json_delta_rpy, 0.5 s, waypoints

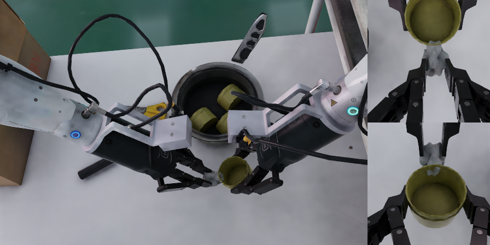R 338 4 95, -15 56 -81, 99 6 -14, 61. L 332 63 94, -6 -65 -76, -99 -6 13, 22. Camera 149 -2 701, 44 17 -88, 8 -99 -15

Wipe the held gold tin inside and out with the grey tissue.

{"right": {"position": {"x": -1.4, "y": -0.6, "z": -1.2}, "rotation": {"roll": 0.2, "pitch": -0.2, "yaw": 0.1}, "grip": 0.51}, "left": {"position": {"x": 0.2, "y": 2.9, "z": 5.6}, "rotation": {"roll": -0.2, "pitch": -0.2, "yaw": -0.3}, "grip": 0.12}}
